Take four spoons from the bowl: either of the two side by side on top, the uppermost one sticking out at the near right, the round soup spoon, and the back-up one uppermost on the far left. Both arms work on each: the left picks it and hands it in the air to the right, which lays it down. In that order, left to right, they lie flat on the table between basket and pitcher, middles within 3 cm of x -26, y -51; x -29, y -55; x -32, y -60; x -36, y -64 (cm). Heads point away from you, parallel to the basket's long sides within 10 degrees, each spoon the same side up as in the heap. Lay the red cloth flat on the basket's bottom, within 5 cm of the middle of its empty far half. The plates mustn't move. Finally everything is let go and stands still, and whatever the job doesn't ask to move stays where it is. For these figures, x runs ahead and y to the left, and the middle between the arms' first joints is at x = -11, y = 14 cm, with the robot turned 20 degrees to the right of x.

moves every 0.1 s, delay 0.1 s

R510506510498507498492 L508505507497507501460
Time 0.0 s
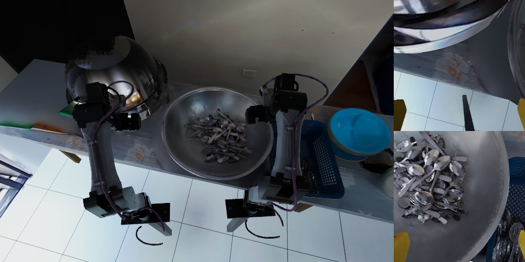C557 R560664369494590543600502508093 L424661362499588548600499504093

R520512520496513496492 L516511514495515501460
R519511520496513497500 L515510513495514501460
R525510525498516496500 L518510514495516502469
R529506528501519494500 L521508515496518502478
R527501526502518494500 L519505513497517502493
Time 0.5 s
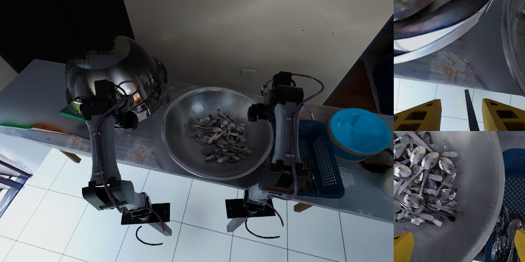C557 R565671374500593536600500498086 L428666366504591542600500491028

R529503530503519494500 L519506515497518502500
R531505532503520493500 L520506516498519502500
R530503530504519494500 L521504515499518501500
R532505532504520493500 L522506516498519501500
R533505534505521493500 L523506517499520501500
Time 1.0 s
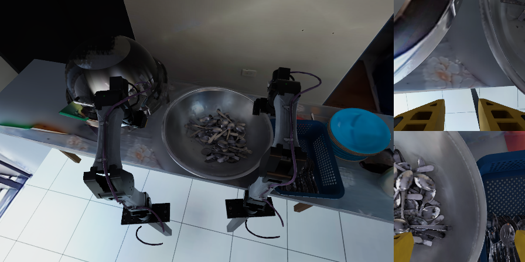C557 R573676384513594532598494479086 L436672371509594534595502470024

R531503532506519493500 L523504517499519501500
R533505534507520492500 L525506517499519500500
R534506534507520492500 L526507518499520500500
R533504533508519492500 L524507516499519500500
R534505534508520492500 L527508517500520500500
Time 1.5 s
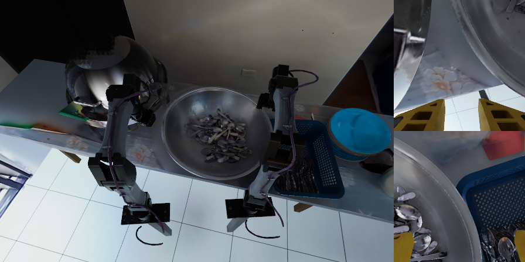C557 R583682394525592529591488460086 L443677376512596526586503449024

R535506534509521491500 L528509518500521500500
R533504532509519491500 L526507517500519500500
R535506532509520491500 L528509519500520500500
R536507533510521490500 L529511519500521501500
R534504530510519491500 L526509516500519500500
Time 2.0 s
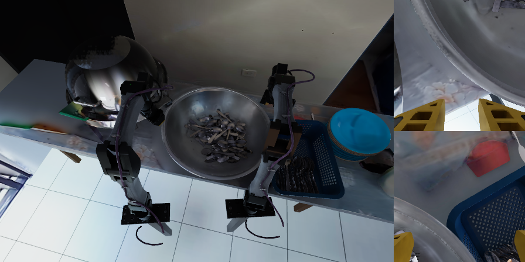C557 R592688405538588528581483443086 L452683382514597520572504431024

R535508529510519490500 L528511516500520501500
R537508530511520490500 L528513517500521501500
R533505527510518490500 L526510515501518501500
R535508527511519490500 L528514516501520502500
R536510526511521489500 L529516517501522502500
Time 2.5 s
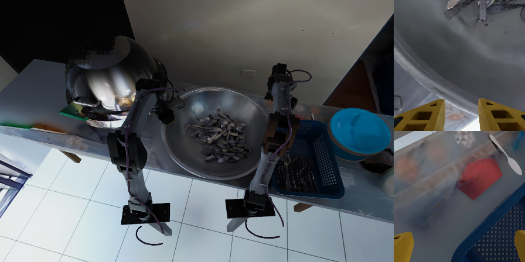C557 R602695414550583525567481429086 L462689387515598515554505416024

R532506522511518490500 L524512516501518502500
R535509521511519489500 L526516517501519503500
R536512520511520488500 L527517517501521503500
R532507518511518489500 L522513514502518503500
R533512516511519489500 L525517514502519504500
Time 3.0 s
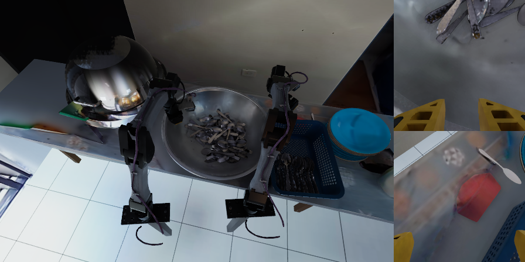C557 R610701421561576523553482417086 L471695392516598512536506407024

R535513514511520488500 L526519515502521505500
R532507513511517489500 L522515514502518504500
R533512510510518489500 L524520515502519504500
R535515507511520488500 L525522514503520505500
R530510506510518489500 L521517514503517504500
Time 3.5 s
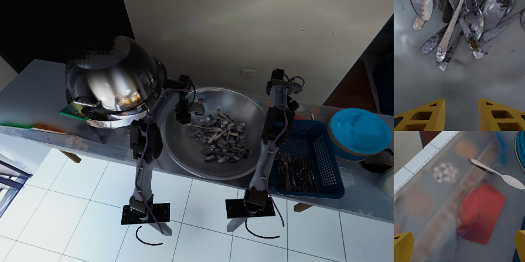C557 R619709427572568517535485408086 L482704397515598511511509401024

R530515502509518489500 L524519513503518504500
R529514499509518489500 L522518513503518504500
R529512499509517488500 L521518513503517504500
R524508498507514490500 L516514508502513504500
R521506496506512491500 L513513506502511503500
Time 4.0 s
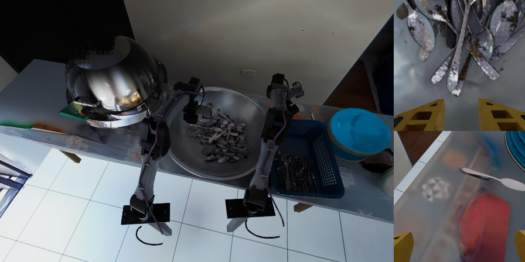C557 R627717428580560509519490402086 L491711402514598512490513401024

R519504496506512491500 L511510506502510503500
R519504496506511492500 L511510507502510503500
R518507496505510492500 L511512506501509503500
R517508494504510493500 L510512504500508503500
R516507494503509493500 L509510503500507502500
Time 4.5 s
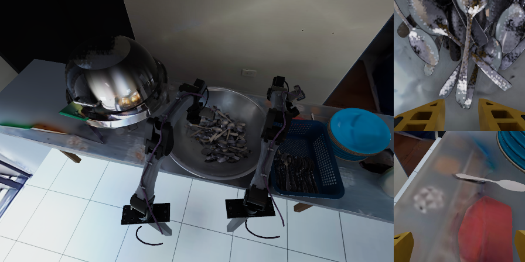C557 R631720427583555505510494401086 L495714404514598513480516403024

R514507494503509494500 L508509504501507502500
R514506495503508494500 L508509503501507502500
R513504496503508494500 L508509503500506502500
R512502496502507494500 L506508502500505502500
R511501496502506495500 L504507501499503502500
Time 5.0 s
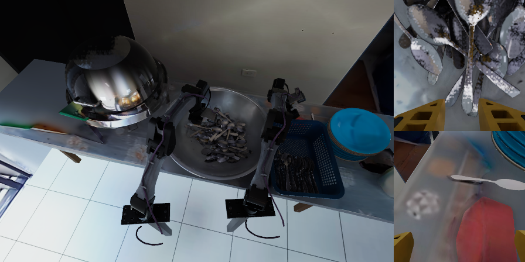C557 R633723426584553502505496400086 L498716405514598514474517405024

R509500495501505495500 L502505500499502502500
R509500495501505495500 L502505499
R509501495500505496500 L502505499
R508501494500505496500 L502505499
R507502495500504497500 L501505499
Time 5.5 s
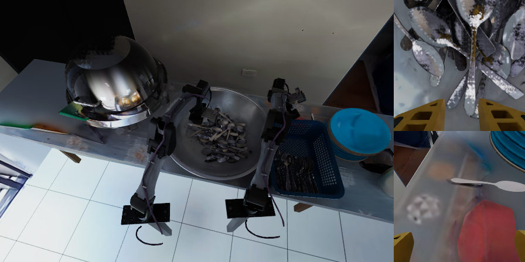C557 R634723426586551501503498400086 L498717405514598515473518406024

R504502495499502498500 L500503498
R502501498 L499501498
L499500497
R499502500 L499500497
R499503500 L498500497
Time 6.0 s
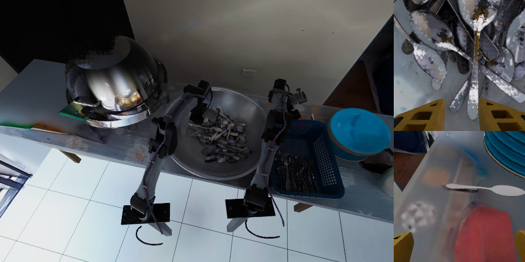C557 R636722425587549498499498400086 L499717406514598515471518406024

R498503500 L498500497
R499503500
R499503500
R499501500
hold
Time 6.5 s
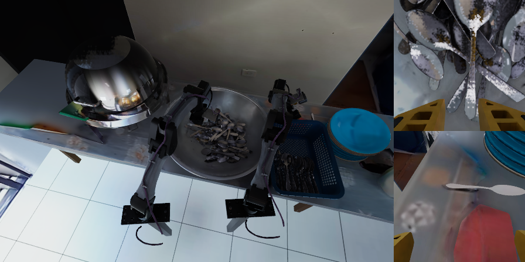C557 R636723425587549498499498400086 L499718405513598513471517406024

hold
hold
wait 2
R501514503502500501500 L498506498499500501500
R503529506504501502500 L496512497498500501500
R503531506504501503500 L495513497
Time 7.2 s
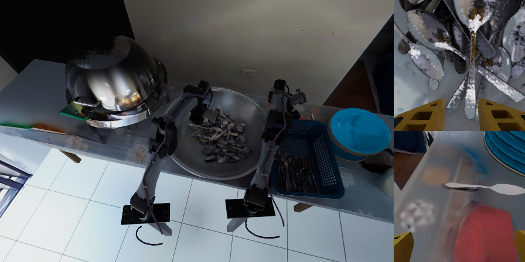C557 R636724425587549499499498400086 L499718405513598513471516406024

R502532493503503508500 L495515499498500500500
R502521484504504510500 L495513503499501500500
R503509482504505510500 L496512505
R502499485503502512500 L494515507499500500500
R500488491504499514500 L492520507
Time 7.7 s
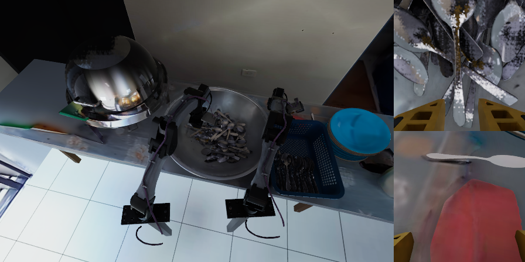C557 R636738421584555494496495400086 L497722403510599509469512406024

R498488491502497514500 L491521508498499500500
R497491492501498511500 L492520508
R496494494500499508500 L494519507498499500500
R495496496500499506500 L497517506
R495499495500499505500 L498516506
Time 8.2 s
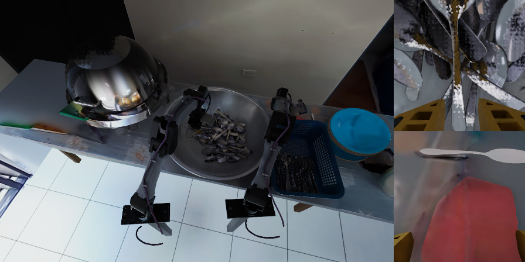C557 R637738419579561497497498400086 L496727403509599507469509405024

R495502495500499505500 L499514506499499499500
R495504495500499505500 L499514507
R495504495499499505500 L499512506
R495504495498499506500 L499509507
R495504495498499506500 L499505508
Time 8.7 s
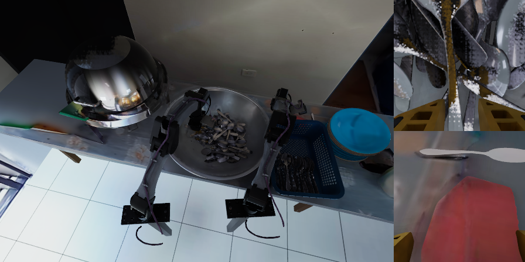C557 R637739419579561498497500400086 L496730403508600504469507405024

R495503495498499506500 L499504507
R495503495498499506500 L499504507
R495503495498499506500 L499504507
R495504495498499506500 L499504506
R495503495498499505500 L499503505
R496503495498499504500 L501502503
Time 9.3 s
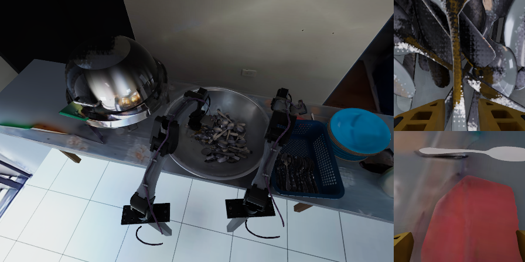C557 R637739419578562498498500400086 L495731404508600505470508405024

R496503496497499503500 L502500501
R497503496498499502500 L503497501
R498503497 L503497500
R498503497 L503497500
R499503498 L502498499
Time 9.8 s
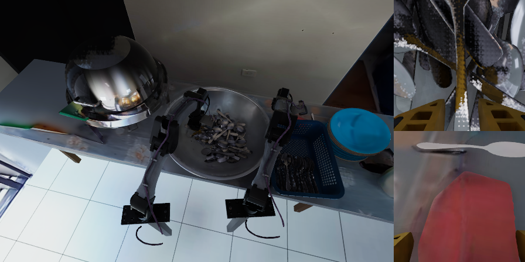C557 R636739418576565499498500400086 L495732405509599505470508405024

R499502498 L502498499
R500502499 L501498499
R500502499 L501498500
R500502499 L501498500
R500502499 L501498500
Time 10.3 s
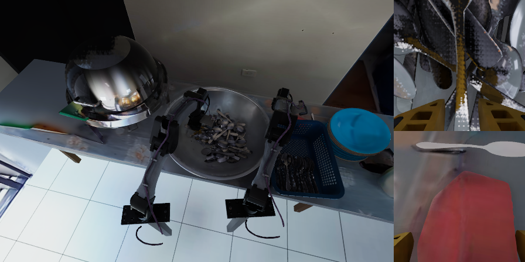C557 R636739418576565499498500400086 L495732405509599505470508405024

R500502499
R500502499
R500502499
R500502499
R500502499498500499460 L500499499499500500476
R500502499498500499460 L500500499499500500476
R500502499499500500473 L500501498499500501490
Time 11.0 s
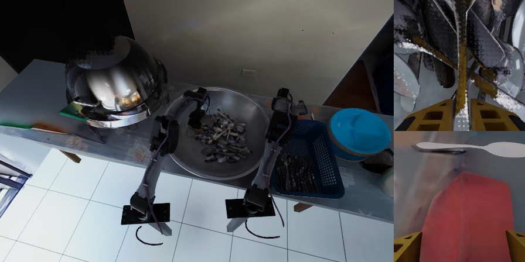C557 R636739418576565499499499400062 L496731406510599506470509405010

R500502500499501500484 L499503496498500501490
R500502500499500500484 L499504496498500501490
R500502500499501500484 L498503496
R501502500 L499503497
R501502501 L499503497
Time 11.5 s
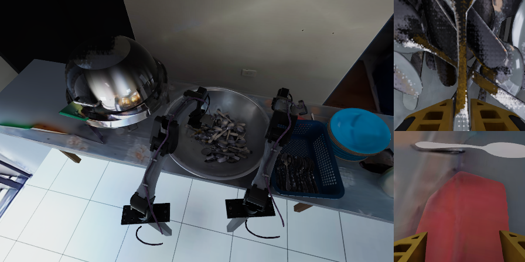C557 R636739418576565498499498400056 L496731406510599506470509405010

R501495505 L499488498502500499490
R501488509 L499473499505500498490
R502487509503501499490 L499470499506500498490
R503474513507499497490 L500465500506492498490
R503461518511498496490 L500462502507484498490
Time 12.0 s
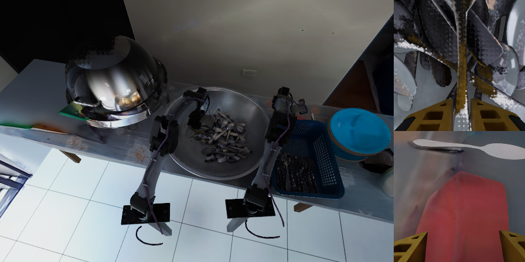C557 R636738417574567495499493400056 L495731405510599505470508405010

R502448521513496496490 L499463502507477498490
R502435524516495496490 L499463502507473498490
R501422525519494495490 L498463502507471499490
R502423524519496495490 L498468501507479500490
R504426523519498493490 L497472501507486501490
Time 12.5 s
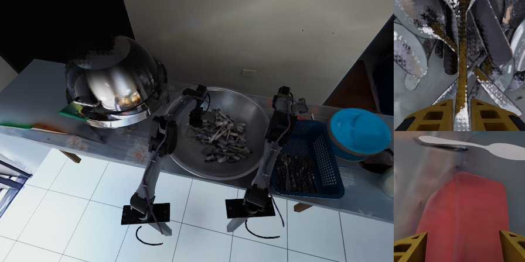C557 R635736418573569497503492400056 L496726405510599509494509401010

R505420522521498492490 L497472502507484501490
R505426522520499492490 L496473502507487501490
R505428521520499492490 L497473503507490501490
R505419517521499492490 L497470503508486501490
R504424517520500492490 L497470503508488501490
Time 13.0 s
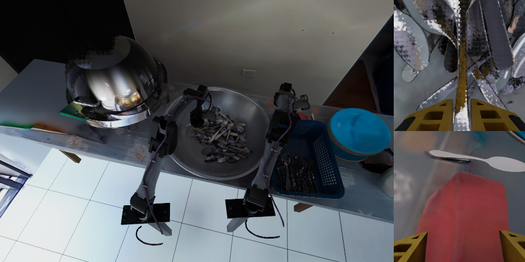C557 R634731419573569500506494400056 L496725404509599509508508401010

R505428517520500492490 L498470503508491501490
R505420515521500492490 L498467503509486501490
R505426514520500493490 L497468504509488500490
R505429514519500493490 L497468505509491500490
R504423507519500493490 L497466504509486500490
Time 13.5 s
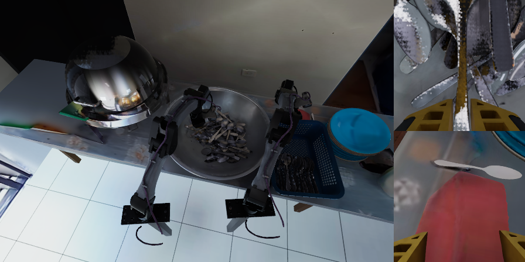C557 R634724419573569503507497400056 L496724403507599510520509402010

R504430506518501493490 L497469504509488501490
R504421500519501493490 L497467504509483501490
R505425505520501492490 L498467505510486500490
R504424496518501493490 L497464505511482500490
R504422489518502493490 L497461505512478499490
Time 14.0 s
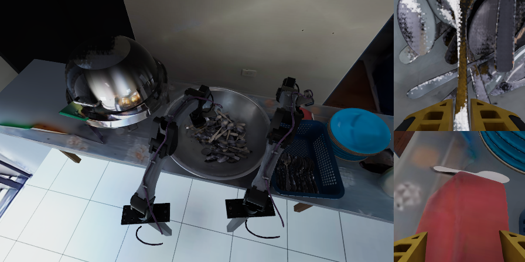C557 R632717416572569504508498400056 L495723403504599511533509406010

R505429493518502493490 L497463505511481500490
R507431486517503494490 L497464504511479500490
R507435480516504494490 L496466503510477500490
R505443470514505495490 L495464504512473499490
R505445467513505495490 L495461504513471499490
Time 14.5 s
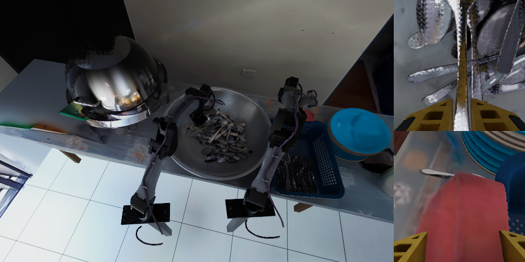C557 R630711407571570503507496400056 L495720402501599514554511416010

R505451467513506496490 L495458504514470499490
R505457469513506496490 L495460503513469499490
R504466470513505496490 L494462502513469499490
R503473471513505496490 L494461503514469498490
R503478476513504497490 L494459505515469498490
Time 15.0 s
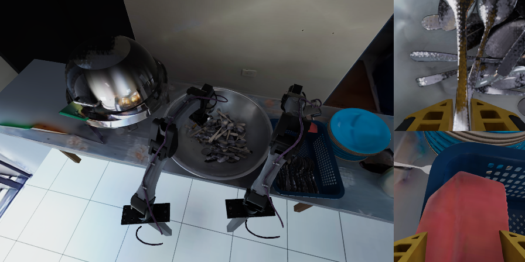C557 R627711389567574494504489401056 L495717401496598517578514439010

R505481483515504496490 L494457504516469498490
R506485490517503495490 L493458504516469498490
R506489494518502495490 L494457504517469498490
R507493502519501495490 L493457504517469497490
R508495509520500495490 L493457504518469497490
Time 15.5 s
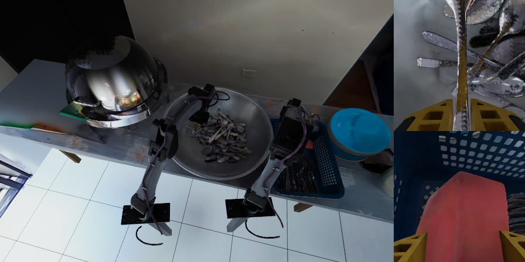C557 R623721373560579486502481402056 L494713399491598520594515469010

R510496516520499494490 L493457504518471497490
R511493521521498494490 L492459504517473498490
R513489525521499493490 L492462504516477499490
R515488526520500492490 L492464504515481499490
R516487526519501491490 L493464505515484499490
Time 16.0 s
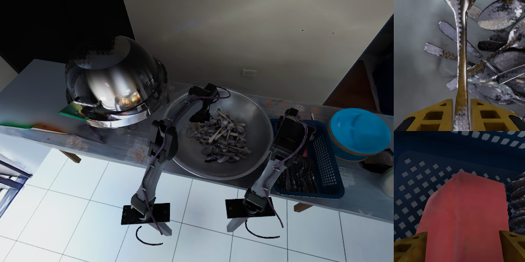C557 R620732370556582489506483402056 L494710398486596523599514499010

R516488524518501491490 L493464506514486499490
R516489522516501491490 L493465505514488500490
R515490521515501492490 L493466505513490500490
R516489521515502492490 L494465506514491500490
R515489521515502492490 L494465506513492500490
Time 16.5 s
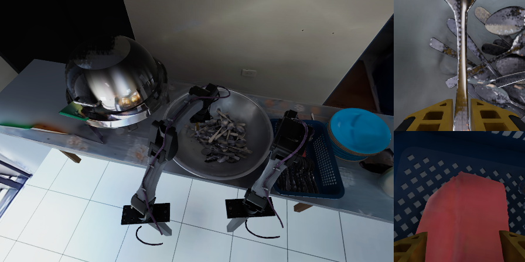C557 R620735371557582492506487401056 L493709398485596524598513512010

R514492520514502492490 L494465506514492500490
R513492518513502493490 L494465506513493501490
R512491518513502493490 L494466506513495501490
R511491517512501494490 L494466506512496501490
R511491516512501495490 L494467507512497501490
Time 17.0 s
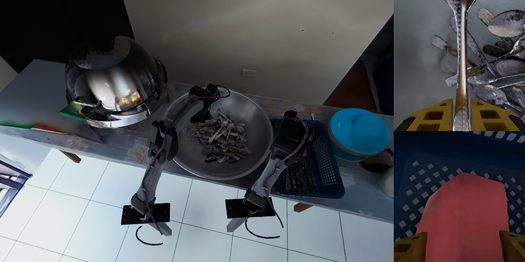C557 R621735372559581494506488401056 L493708397484596524598512517010

R510491516512501495490 L494467507512497501490
R510491516512501495490 L495469507511498501490
R509491515511501495490 L497477506509498501490
R508490514510501496490 L498488505505499501490
R507490513509501497490 L499499503
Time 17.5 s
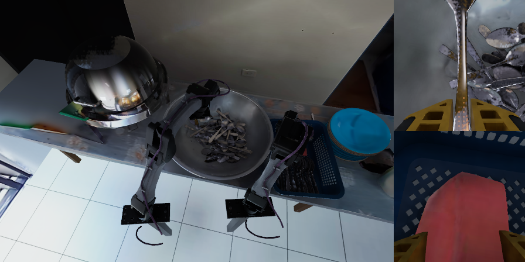C557 R622736373560580496505491400056 L492699399483593533597510521010

R505491511507501498490 L500505502
R504491509506500498490 L500506501
R503491506504501497490 L501506500
R503492504503501497490 L501506500
R503492501 L500506500
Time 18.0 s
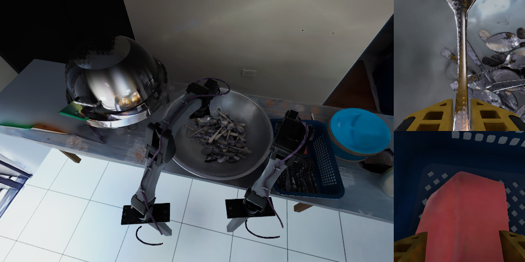C557 R623735376561579501505497400056 L492698399482592535597511521010

R502493500 L501506500
R502493500 L501506500
R502494499 L501506500
R502494499 L500506500
R502494499 L500506500
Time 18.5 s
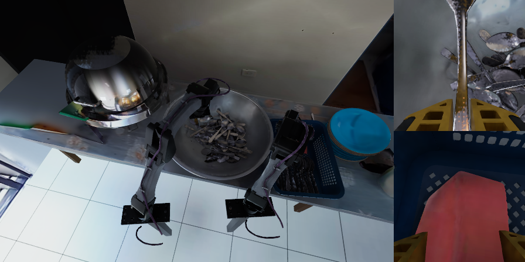C557 R623735376561579502505498400056 L492698399482592535597511521010

R501495500 L501506500
R501497500 L500505500
L500504500
hold
hold
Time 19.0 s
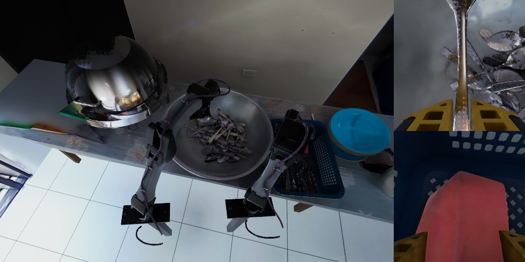C557 R624734376563578502504499400056 L492700399482592534597511521010

hold
R499500500499500501516 L500499499500499499490
R499500500499500501516
R500485500499500501513 L500499499501498499490
R500470500 L500499499501497499490
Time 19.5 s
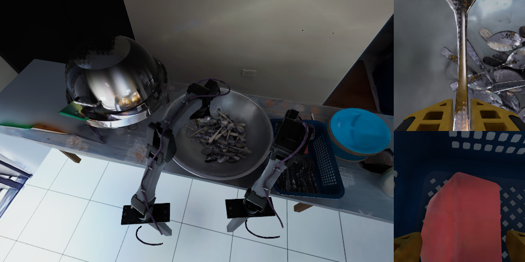C557 R624733376563578501504499400070 L492700399482592534597511521010

R495457504503498498500 L500499498501497499490
R490450508506496495500 L499498498501497499490
R485453507507495494500 L499498498
R484470506503495496500 L499498498
R480478504501493496500 L499497499501498499490
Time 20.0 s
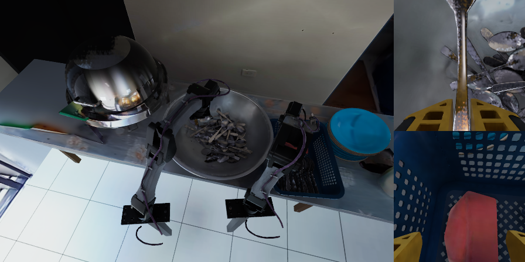C557 R623715379568572510506508401070 L492700399481593533596511524010

R477481502500492495500 L500495500
R473475503501490494500 L500493500503498499490
R479477505502491494500 L500493500502498499490
R478476506502490493500 L500493500502498499490
R474479507501488492500 L500492501503498499490
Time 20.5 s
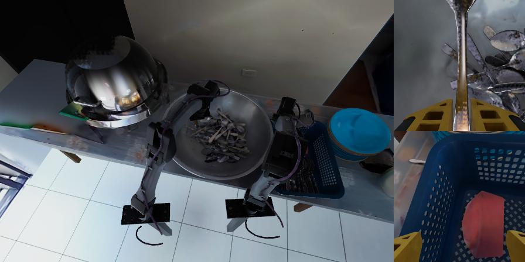C557 R615704381572566521515514402070 L491701398481593532596511526010

R469479509501486490500 L500492501503499499490
R465477511503483489500 L500492500503498499490
R464478510503483488500 L500495500
R468482509502484489500 L500499501
R465486510501483488500 L500502501501498501490
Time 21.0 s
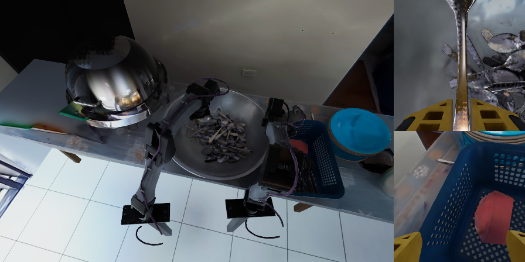C557 R602696383574557536534515407070 L492698398482592534596508528010

R463489509501482488500 L499502501
R466492508500484489500 L499502501500498501490
R465492507501483489500 L499502501500498500490
R463493507501482488500 L499502501500497500490
R466496505500484489500
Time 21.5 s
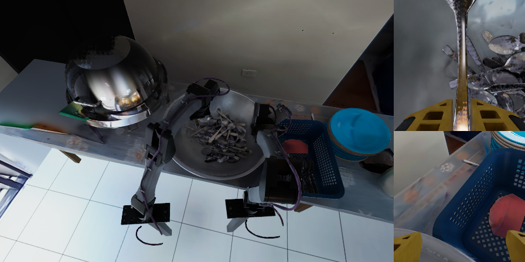C557 R588693385571548552554510416071 L492698398481592535595508531010

R463496505500483489500 L500502500
R461497505501482489500 L500501500500498500490
R464499503500483490500
R463499503501483490500 L500501500500498500490
R461499502501482489500
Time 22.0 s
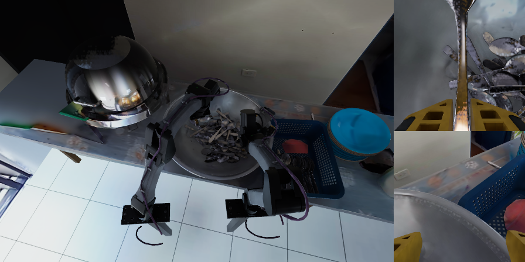C557 R573693385563541566572502430071 L491698398481592535594507533010

R464500502501483490500 L500501499500498500490
R462501500501483490500
R460501499501482490500 L500501499500498500490
R462501499501483491500
R461502498501482491500 L500501499500498500490
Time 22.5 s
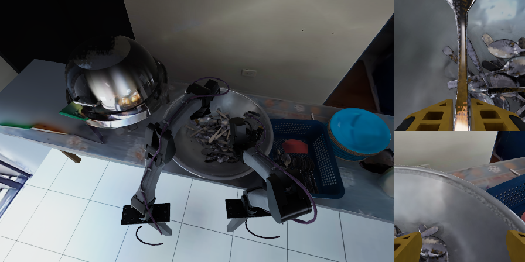C557 R559695384551535578585493448071 L492698399481591536593506535010

R460502497502482491500 L499501499500498500490
R463502496502483492500
R461501495503482492500 L499501499500498500490
R459500494503481492500 L499501499500497500490
R462500494503483493500
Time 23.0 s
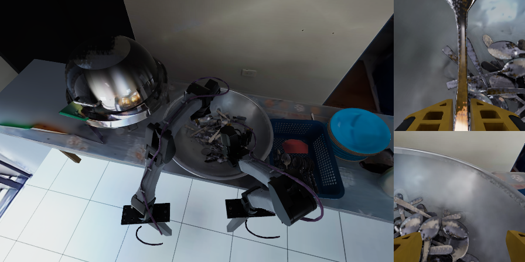C557 R545697382536531588593484467071 L492698399480591536592505538010

R460500492503482493500 L499500499
R459500491504481493500 L500500499500498500490
R462501491504482493500
R460499490504481493500 L500501500500498500490
R457498488505480494500 L500501500500498500490
